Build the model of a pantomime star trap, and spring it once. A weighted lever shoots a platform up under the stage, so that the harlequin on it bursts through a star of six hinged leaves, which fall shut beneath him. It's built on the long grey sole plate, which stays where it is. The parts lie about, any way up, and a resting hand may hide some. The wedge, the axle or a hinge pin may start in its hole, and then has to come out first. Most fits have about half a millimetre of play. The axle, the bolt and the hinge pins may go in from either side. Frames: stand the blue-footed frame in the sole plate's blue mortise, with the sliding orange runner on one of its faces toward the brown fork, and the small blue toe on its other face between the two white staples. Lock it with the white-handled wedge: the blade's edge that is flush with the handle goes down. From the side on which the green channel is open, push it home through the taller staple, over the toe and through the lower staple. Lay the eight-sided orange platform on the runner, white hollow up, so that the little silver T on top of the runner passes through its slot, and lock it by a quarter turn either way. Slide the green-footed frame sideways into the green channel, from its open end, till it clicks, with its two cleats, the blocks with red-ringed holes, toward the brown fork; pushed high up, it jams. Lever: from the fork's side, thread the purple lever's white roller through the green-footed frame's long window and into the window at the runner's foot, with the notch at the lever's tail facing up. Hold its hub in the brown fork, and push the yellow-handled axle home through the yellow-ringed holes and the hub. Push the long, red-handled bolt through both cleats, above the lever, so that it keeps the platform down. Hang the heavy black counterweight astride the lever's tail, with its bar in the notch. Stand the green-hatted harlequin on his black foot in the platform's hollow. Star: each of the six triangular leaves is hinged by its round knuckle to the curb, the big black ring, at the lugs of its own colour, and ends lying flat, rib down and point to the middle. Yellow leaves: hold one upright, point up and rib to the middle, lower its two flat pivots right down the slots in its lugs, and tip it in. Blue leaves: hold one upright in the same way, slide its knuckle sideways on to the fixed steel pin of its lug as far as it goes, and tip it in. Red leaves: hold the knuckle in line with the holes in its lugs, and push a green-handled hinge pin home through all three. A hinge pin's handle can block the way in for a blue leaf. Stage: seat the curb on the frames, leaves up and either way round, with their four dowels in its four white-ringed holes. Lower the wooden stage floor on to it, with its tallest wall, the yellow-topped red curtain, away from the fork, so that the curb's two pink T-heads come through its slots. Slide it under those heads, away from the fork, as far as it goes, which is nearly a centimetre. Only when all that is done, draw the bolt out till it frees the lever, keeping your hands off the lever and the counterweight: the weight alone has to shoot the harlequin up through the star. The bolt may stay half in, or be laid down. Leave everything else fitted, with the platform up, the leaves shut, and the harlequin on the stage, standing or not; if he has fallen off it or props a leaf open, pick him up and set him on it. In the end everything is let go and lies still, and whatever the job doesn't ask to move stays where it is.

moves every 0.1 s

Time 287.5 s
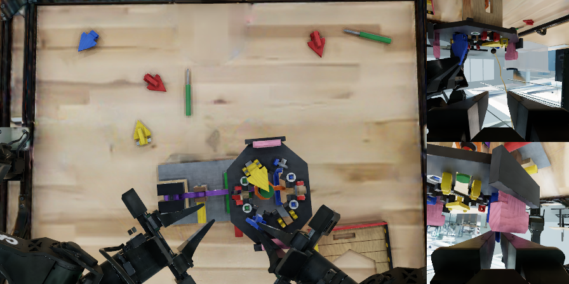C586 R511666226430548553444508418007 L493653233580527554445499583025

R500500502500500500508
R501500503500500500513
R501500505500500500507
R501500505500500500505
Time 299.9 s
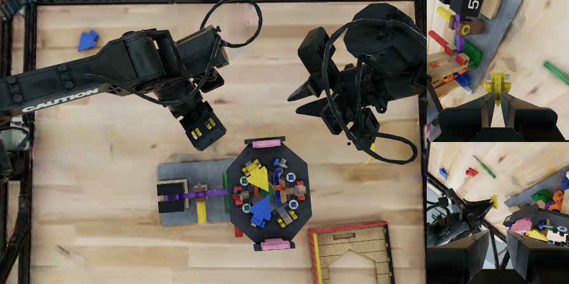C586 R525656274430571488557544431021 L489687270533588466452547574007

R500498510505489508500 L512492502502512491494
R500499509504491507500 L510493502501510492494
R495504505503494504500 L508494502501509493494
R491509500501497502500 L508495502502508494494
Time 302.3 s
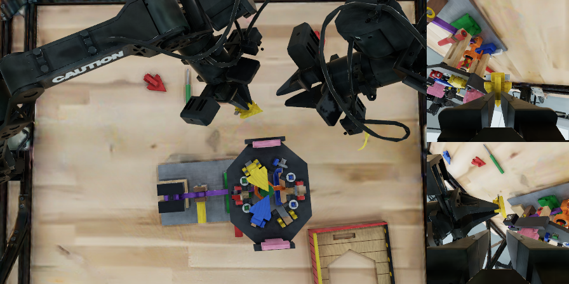C586 R521659277426565483561553441021 L509672276553566448548528583007

L505494503504507491494
L505494503504507492494
L505494502503506493494
L505494502503506493494
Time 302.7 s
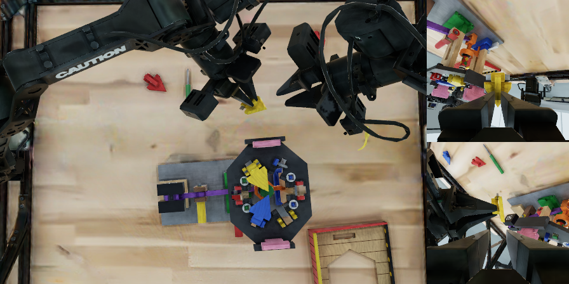C586 R521659277426565483561553441021 L511670277556562445559516579007

L502497501502503496494
L502497501502503496494
L502497502502504495494
L503496502502504494494
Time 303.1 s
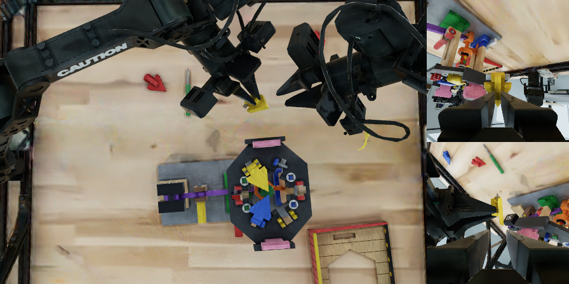C586 R521659277426565483561553441021 L512669278557560444564510576007

L503496502503504494494
L503496502503504495494
L503497501502503496494
L503497501502503495494
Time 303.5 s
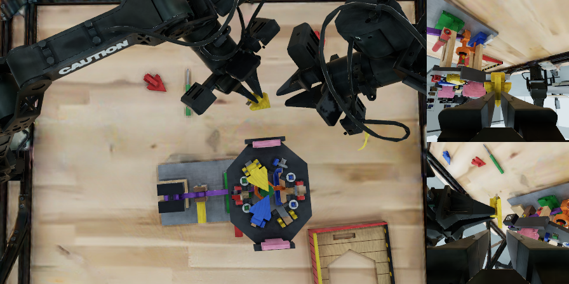C586 R521659277426565483561553441021 L513668278558558443568504573007

L503496502503504495494
L503495502503504494494
L502496502503504494494
L502496502503504494494
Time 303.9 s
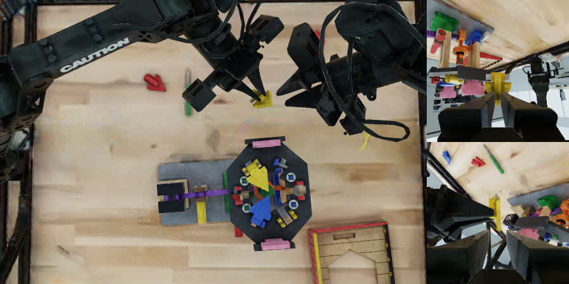C586 R521659277426565483561553441021 L514666279560555442572496570007

L502496502502504496494
L501498501
hold
hold
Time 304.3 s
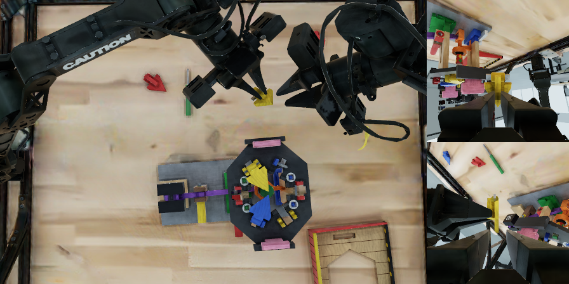C586 R521659277426565483561553441021 L515665279559555441573493567007

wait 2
R498502500
R496502499499500500500
R496503499
R496502500499501499500
R497502500
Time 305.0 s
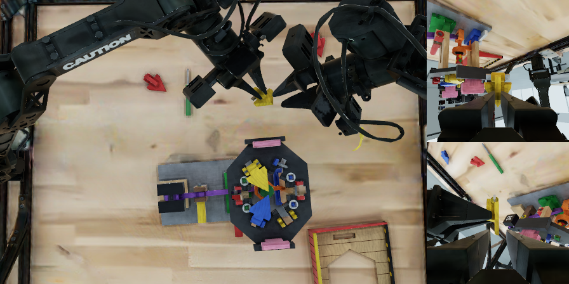C586 R520660277427566483561552440021 L515665279560555441573493567007

R496502500498501499500
R496502499
R496502500
R497502499
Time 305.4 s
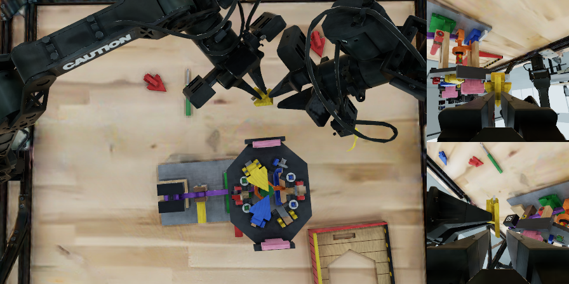C586 R518661277427566482561551439021 L515665279560555441573493567007

R497502499
R496503499
R497503500
R497502500
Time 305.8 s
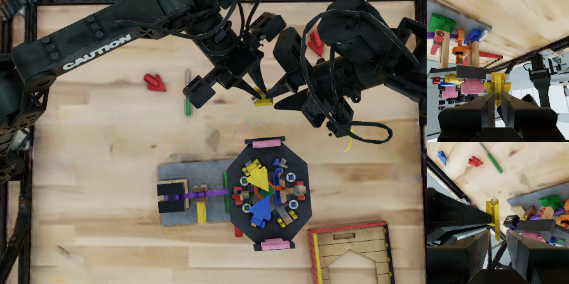C586 R517662276427566482561551439021 L515665279559555441573493567007

R496503499
R496504499
R497503500
hold
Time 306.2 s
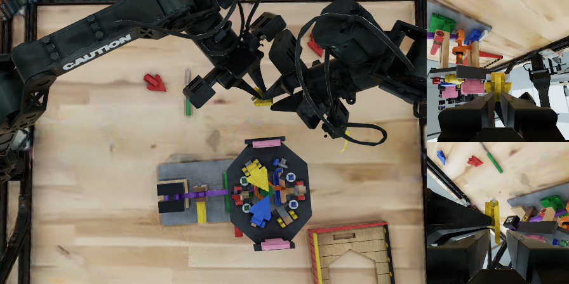C586 R516664276427566482561551439021 L515665279559555441573493567007

hold
R500500500500501500479
R500500500500501500479
R500500500500500500490
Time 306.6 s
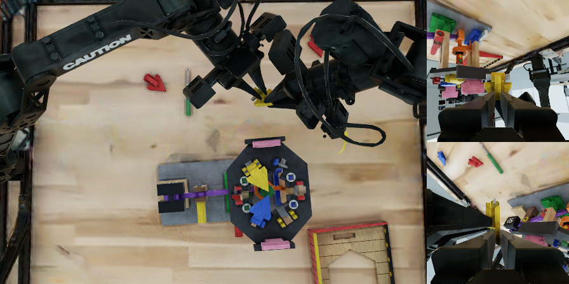C586 R516664276427566482561551439006 L515665279559555441574493567007

R500500500500500500496
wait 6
L500500500500500499514
L500500500500499500514
L500500500500500500511
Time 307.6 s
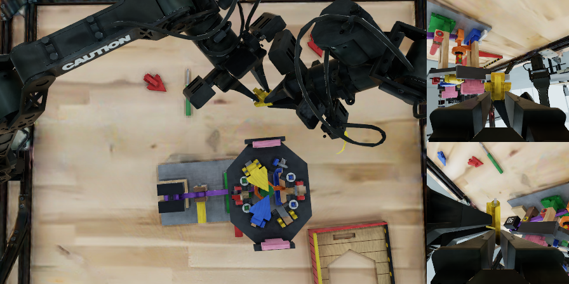C586 R516664276427566482561551439006 L515665279560554441573493568019

hold
hold
hold
hold
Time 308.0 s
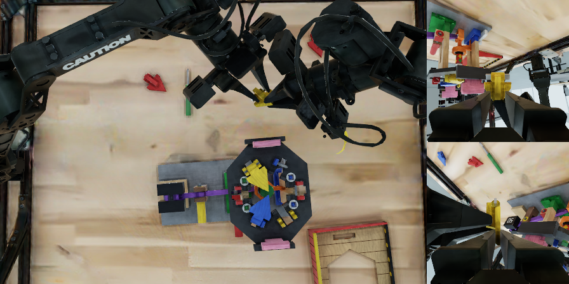C586 R516664276427566482561551439006 L515665279560554441573493568019

L497497503
L493494506
L488495510500500501500
L487499509499500502500
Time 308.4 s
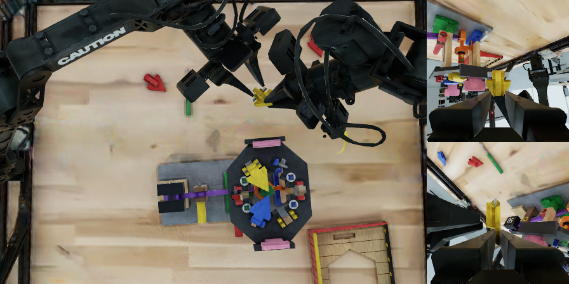C586 R516664276427566482561551439006 L512664281559555441573493568019

L488500508499500503500
L493500504
L495501502499500502500
L495505502
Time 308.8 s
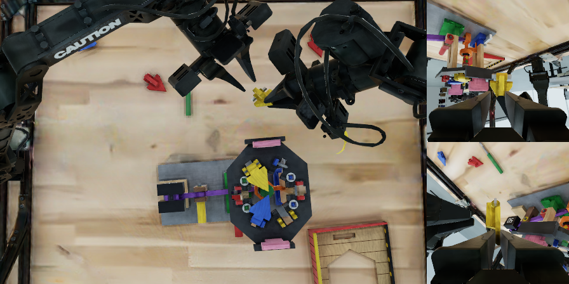C586 R516664276427566482561551439006 L509664283558556440573497568019

L495504502498500502500
L495505501
L496503501499500502500
L496503501
